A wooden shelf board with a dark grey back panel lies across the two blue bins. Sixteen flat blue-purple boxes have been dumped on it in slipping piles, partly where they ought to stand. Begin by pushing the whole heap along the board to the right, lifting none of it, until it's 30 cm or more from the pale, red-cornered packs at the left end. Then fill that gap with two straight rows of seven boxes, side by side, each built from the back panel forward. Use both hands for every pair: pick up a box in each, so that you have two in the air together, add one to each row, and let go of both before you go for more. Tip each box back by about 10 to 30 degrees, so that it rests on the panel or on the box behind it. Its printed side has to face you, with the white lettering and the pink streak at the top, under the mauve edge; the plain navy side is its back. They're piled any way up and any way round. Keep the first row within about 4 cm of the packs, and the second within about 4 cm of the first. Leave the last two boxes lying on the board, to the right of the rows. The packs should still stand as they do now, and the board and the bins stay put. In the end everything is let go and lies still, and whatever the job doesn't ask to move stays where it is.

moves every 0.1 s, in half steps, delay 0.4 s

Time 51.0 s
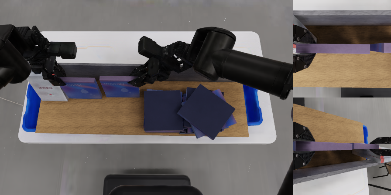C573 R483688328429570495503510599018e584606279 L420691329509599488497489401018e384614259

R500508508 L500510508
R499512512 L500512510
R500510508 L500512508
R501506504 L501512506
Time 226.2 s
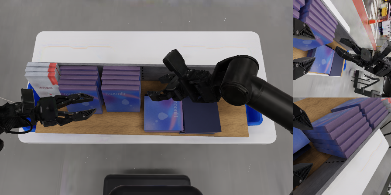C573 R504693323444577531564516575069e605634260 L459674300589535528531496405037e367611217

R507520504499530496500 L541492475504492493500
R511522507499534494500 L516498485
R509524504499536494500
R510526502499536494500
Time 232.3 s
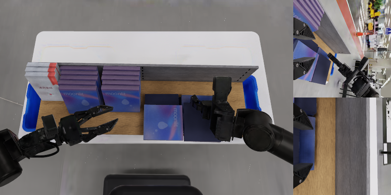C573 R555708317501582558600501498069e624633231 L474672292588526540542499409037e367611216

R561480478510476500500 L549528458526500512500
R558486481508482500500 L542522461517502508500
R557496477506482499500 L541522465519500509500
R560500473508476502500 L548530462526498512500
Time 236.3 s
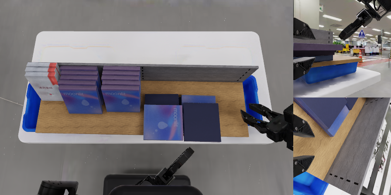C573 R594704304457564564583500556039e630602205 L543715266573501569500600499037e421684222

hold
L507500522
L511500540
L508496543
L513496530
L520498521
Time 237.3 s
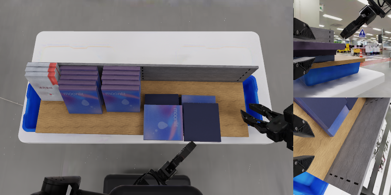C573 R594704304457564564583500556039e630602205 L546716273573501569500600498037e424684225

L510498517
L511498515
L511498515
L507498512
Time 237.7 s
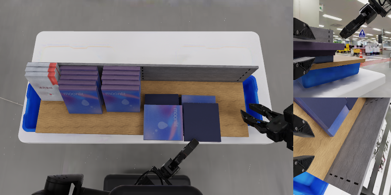C573 R594704304457564564583500556039e630602205 L548716275573501569500600499037e427684226

L502498509
L501498504
hold
hold
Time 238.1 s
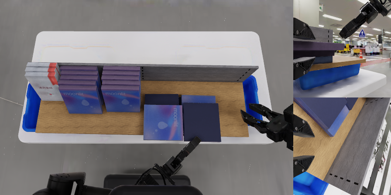C573 R594704304457564564583500556039e630602205 L550716277573501569500600499037e428685227

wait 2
L500500500500498500462
L500500500500498500462
L500502500500500500472
L498508500500500502482
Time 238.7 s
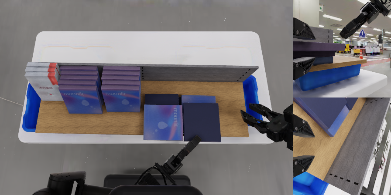C573 R594704304457564564583500556039e630602205 L550716277572501569500600499032e429685227

L498508500500500502482
L498508500500500502482
L498506500
L498506500
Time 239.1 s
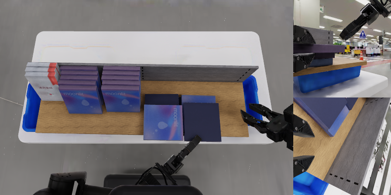C573 R594704304457564564583500556039e630601205 L551715278572500569501600500018e428684228

L498506500
L498506500
L498506500
L498506500
L498506500
L498506500
L498506500
L498506500
L498506500
L498506500
L498506500
R479496476494502515500 L492480500496500501490
R459494455487506528500 L487456501492502500490
R470498460489504520500 L489458502
R468496462491504520500 L478446505491502494490
R458492453487506530500 L464434506483506494490
R467498459489504522500 L471440508489504493490
R471498466491504519500 L469438509488504491490
R462494460490504524500 L455442508478506491490
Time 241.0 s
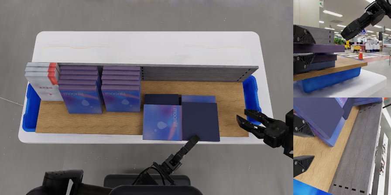C573 R586703296447559560583521552039e629600204 L545710277573509567498599489018e421682230

R468498463489504522500 L456442514483504492490
R469500468489504522500 L460438513483506492490
R460500468487506528500 L453438509478508491490
R464504471490504524500 L455442516483504492490e440458494
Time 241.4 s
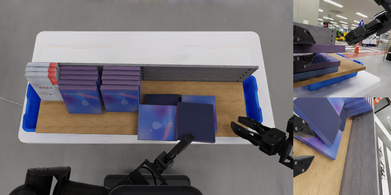C573 R578702288439554558579538548039e629599203 L537703278576517563500597474018e408675232

R463506475491504522500 L457440515483504492490e445456491
R460506476488506526500 L453440509477506492490
R462504477488504524500 L458440511483504492490
R462506479490504524500 L460438511483506492490
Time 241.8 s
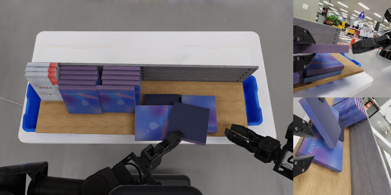C573 R572702283433548556573553542039e629601203 L529696280579524556501592460018e396667233

R458506478489504528500 L453438509479508493490
R466508479489504522500 L457438516487504493490
R467510482489504522500 L462440513485506492490
R460508478487506528500 L455440510479508493490
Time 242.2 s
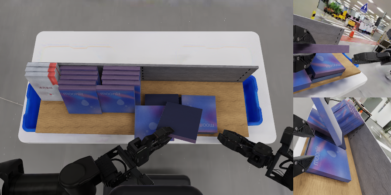C573 R564703278426539555562570534039e630605205 L518689280582533546501580440018e384654231

R466510479491504522500 L457444518489504495490
R467510484491504522500 L457450515486504497490
R464512489488506526500 L449452508480506497490
R466514488489504522500 L448454518486504499490
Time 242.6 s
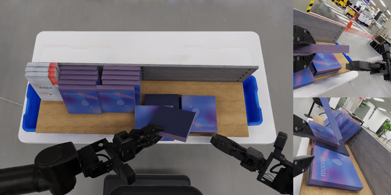C573 R557704275422531555551581527039e630611207 L509682281585537537501570428018e376641230

R467516492491504522500 L446464518485502501490
R466516496490504524500 L441468515483502502490
R462518495488504524500 L440468519483500502490
R466518498489504522500 L440472519485500505490
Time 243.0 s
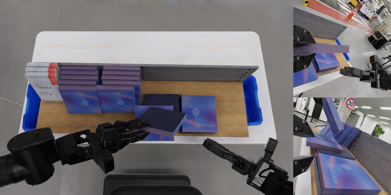C573 R551707272420522555538590519039e630618209 L498674283586542529499558419018e370625226

R466518498491504522500 L436476518484500506490
R467520498490504524500 L432476519482500506490
R478514497492502515500 L460482513491500502490
R478514499493502513500 L459482515493498504490
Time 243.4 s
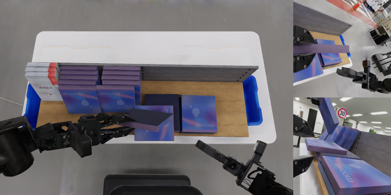C573 R544710272419512557523597511039e628627212 L486670285586548520497544410018e368614221

R473516502491504519500 L446480510485500505490
R465518500490504524500 L431478521484500508490
R480512499492504515500e487534495 L459486515491500504490e502476499
R492506500e494514490 L459490517491498504490e502478500
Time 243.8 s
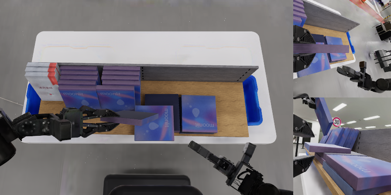C573 R538713272419504559508600505039e626637215 L473667286583554512495530405018e368606217

L444498509482500506490
L434496519484498508490
L436508520486498509490
L438518520486498509490
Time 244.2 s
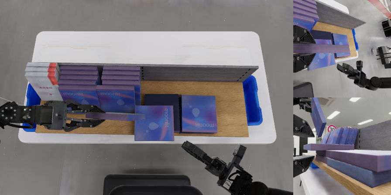C573 R534715272420500560500600500039e624642215 L463665288582557506494520402018e368602216

L446522518486498507490
L452532519488498507490
L452542519489498510490
L455544516490498508490
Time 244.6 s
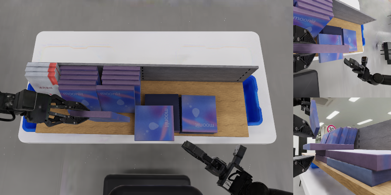C573 R534715272420500560500600500039e624642215 L449667291578563499494506400018e368603217

L472526512495498505490
L479522511497498503490
L481524510497500503490
L481524510497500503490
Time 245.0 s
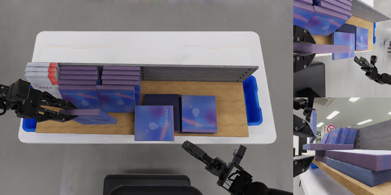C573 R534715272420500560500600500039e624642215 L438676294574567493495495400018e368608220

L486520507497498503490
L488516507
L493512504498500501490
L495512505
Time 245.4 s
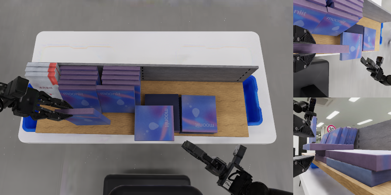C573 R534715272420500560500600500039e624642215 L434680295572569491496492400018e368611221

L494510507500500502490
L493510504
L495510505500500502490
L499506504
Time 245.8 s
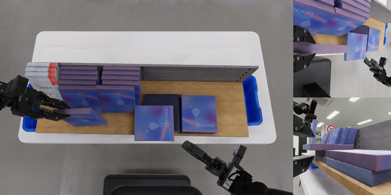C573 R534715272420500560500600500039e624642215 L431683296571569490497489401018e368613222

L503502503
L503498503
L503498503
L503498503
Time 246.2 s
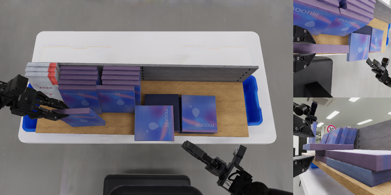C573 R534715272420500560500600500039e624642215 L429685296571570489497488401018e368614223

L503498503
L503498503
hold
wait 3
R470500505500504500500
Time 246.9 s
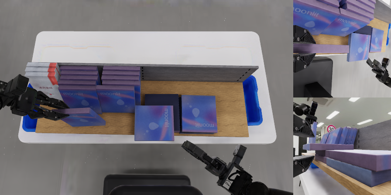C573 R534715272420500560500600500039e623643215 L430684296571570490497488401018e368614223

R446500510500508500500
R441494506501508504500
R455496508500506502500
R464498512
R470494513
R481494512
R485494511
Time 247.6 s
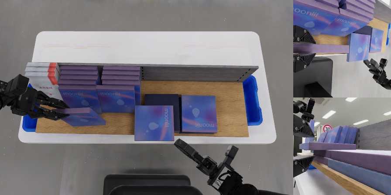C573 R525716275424500565500600500039e621647215 L430684296571570490497488401018e368614223

R487496511
R487496511
R489498512
R489498512
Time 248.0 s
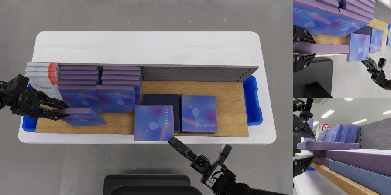C573 R520715277424500565500600500039e619650216 L430684296571570490497488401018e368614223

R489498512
R492498508
R499498506
hold
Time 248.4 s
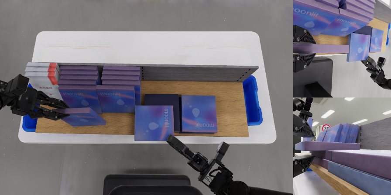C573 R517715279424500565500600500039e618651217 L430684296571570490497488401018e368614223

Re498504491
Re498504491
hold
hold
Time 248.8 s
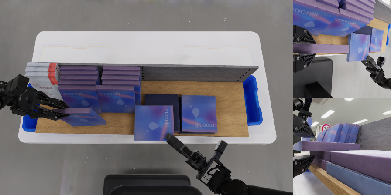C573 R517715280424500565500600500039e618652217 L430684296571570490497488401018e368614223

hold
R500500498500502500461
R500500498500502500461
R498498500500500500471
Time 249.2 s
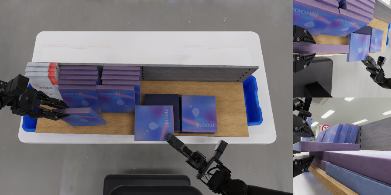C573 R517715280424500565500600500039e618652216 L430684296571570490497488401018e368614223

R498498501502500500482
R498498500502500500482
R498498500500500502482
hold
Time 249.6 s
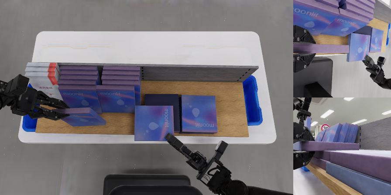C573 R517715280424500565500600500018e618652216 L430684296571570490497488401018e368614223

hold
hold
hold
R498474501502498499490
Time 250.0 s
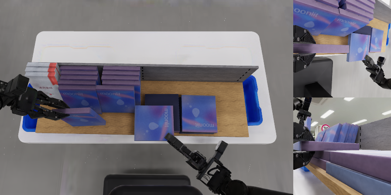C573 R517715280424500565500600500018e618652216 L430684296571570490497488401018e368614223

R495450503505496495490
R492448508513490491490
R487462511516484485490
R483474512519480480490
R482478516524478479490
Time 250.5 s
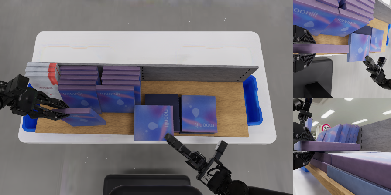C573 R516710279422500563502600502019e619650217 L430684296571570490497488401018e368614223

R481482518524476479490
R483486519524478477490
R487484521524478475490
R483484519522478476490
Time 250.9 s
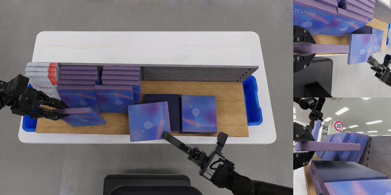C573 R512705280415503552512598515018e621646219 L430684296571570490497488401018e368614223

R482480522524478477490
R481480518524476477490
R483480521524478479490
R482480522524478479490
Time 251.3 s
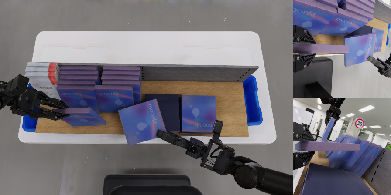C573 R507703283408511538524591533018e622642223 L430684296571570490497488401018e368614223

R481480520524478479490
R478476522524476479490
R477478519524476479490
R476476523525478479490e488500532
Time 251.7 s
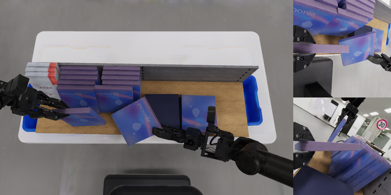C573 R503701284405522523531580552018e622640228 L430684296571570490497488401018e368614223

R476478521525478479490e486500534
R476476521524478479490
R477476519524476479490
R475476519524476479490
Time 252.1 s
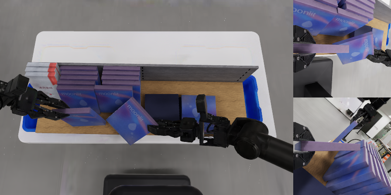C573 R499698287407534511532565569018e620638235 L430684296571570490497488401018e368614223

R475476519524476479490
R473476516525476479490
R473476516525476479490
R473476516524476479490
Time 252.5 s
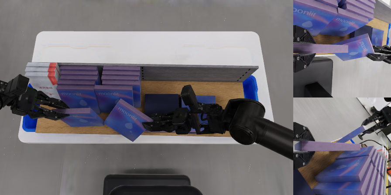C573 R494695290413550501527546585018e616637245 L430684296570570490497489401018e368614223

R473478516524476479490
R475480517522476478490
R480484514516480483490
R485486513513486489490e472490530
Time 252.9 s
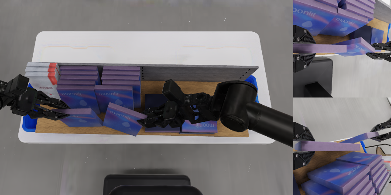C573 R489691292423564496517527595018e609633256 L430684296571570490497489401018e368614223

R489492510513490489490e476492523
R487490511513490491490
R492490508507492496490
R499498504
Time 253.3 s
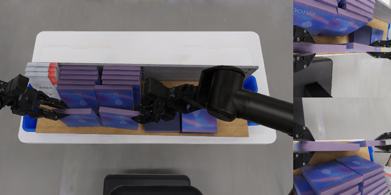C573 R486689294432573494506515599018e602630265 L430684296571570490497488401018e368614223

R501502504
R501500504
R501500504
hold
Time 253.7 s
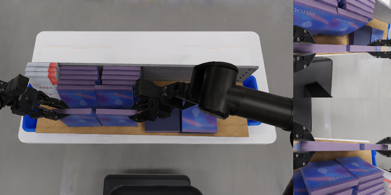C573 R485688295434575494502510599018e600628267 L430684296571570490497488401018e368614223

hold
hold
R502510519 L500510516
R501518531 L501518531
R501520529 L501518531
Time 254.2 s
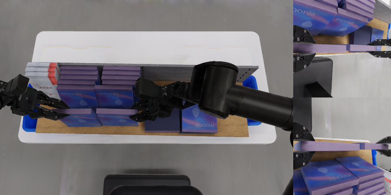C573 R485688295434575494502510599018e599628268 L430684296571570490497489401018e368616224

R499516520 L498512526
R500514516 L497512522
R499514514 L498510518
R499512512 L497508514
R499508506 L498504510
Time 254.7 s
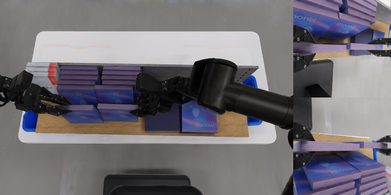C573 R485691301434575494503510599018e598629268 L430688302571570490497489401018e369621227

R499508504 L498506508
R499510506 L498508510
R500512508 L498510510
R499510506 L498510508
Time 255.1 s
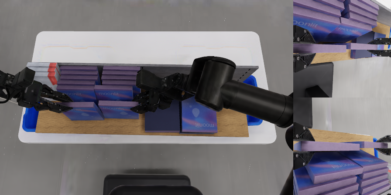C573 R485693304434575494503510599018e597630269 L430690305571570490497489401018e370625230

R498506500 L499508506
R499504498 L497508503
L496508501
L494508501
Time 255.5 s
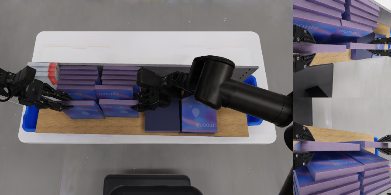C573 R485694305434575494503510599018e597630269 L431690306571570490496489401018e371627231

L494508501
L494508501
L494508501
L494508501
L494508501
L494508501
L494508501
L494508501
L494508501
R500500500500500500514 L494508501500498502514
R500500500500500500507 L494508501500498502507
R500500500500500500506 L494506499498500501506
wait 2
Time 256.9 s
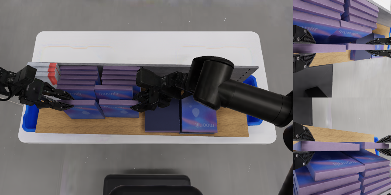C573 R485695305434575494503510599022e596630269 L430691307571570490497489401022e371627231

hold
R504498507494500499500 L499498506496500501500
R507494514490500500500 L497496514489500502500
R509492523488502499500 L495494521488500499500
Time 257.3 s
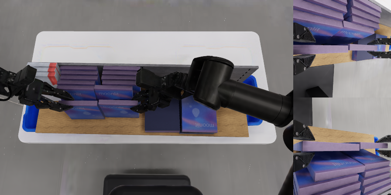C573 R485695305434575493502511599025e596630270 L430692306570570489497488401025e372629233

R507494522488502499500 L494492523488500499500
R512490519490502500500 L489488520490498500500
R517486516492502500500 L485484519492498500500
R523478516 L476480515
R527472515 L477474511
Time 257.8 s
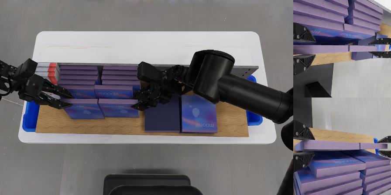C573 R486693308434574487502520598025e595629271 L429690310570569483497479402025e374632237

R539458516 L462462512
R546448513 L451452515
R532464514 L466468512
R512486509 L488488507
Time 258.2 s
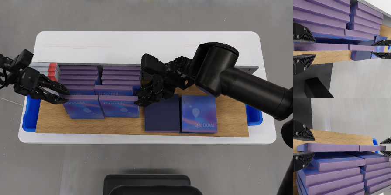C573 R490690310434574485503523597025e595627271 L425687312570568481497475403025e375632240

hold
hold
hold
hold
